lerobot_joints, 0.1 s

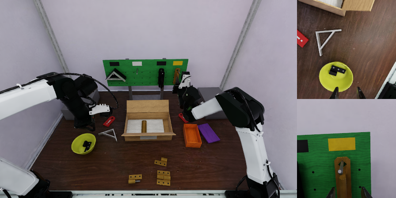R joints 30 126 70 75 28 -6, 538 -186 245, 96 1 29, 2 -100 -4, 34. L joints -31 83 77 -75 6 39, 228 243 188, 8 -17 -98, -95 -32 -2, 24. Camera -162 2 664, 77 0 -63, 0 -100 0
{"right_j1.pos": 29.9, "right_j2.pos": 126.2, "right_j3.pos": 70.4, "right_j4.pos": 75.2, "right_j5.pos": 28.0, "right_j6.pos": -6.2, "right_grip.pos": 37, "left_j1.pos": -31.1, "left_j2.pos": 83.2, "left_j3.pos": 76.9, "left_j4.pos": -74.6, "left_j5.pos": 5.8, "left_j6.pos": 39.3, "left_grip.pos": 26}

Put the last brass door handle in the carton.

{"right_j1.pos": 29.1, "right_j2.pos": 130.5, "right_j3.pos": 75.9, "right_j4.pos": 70.4, "right_j5.pos": 26.3, "right_j6.pos": -6.0, "right_grip.pos": 37, "left_j1.pos": -31.1, "left_j2.pos": 83.2, "left_j3.pos": 76.9, "left_j4.pos": -74.6, "left_j5.pos": 5.8, "left_j6.pos": 39.3, "left_grip.pos": 26}
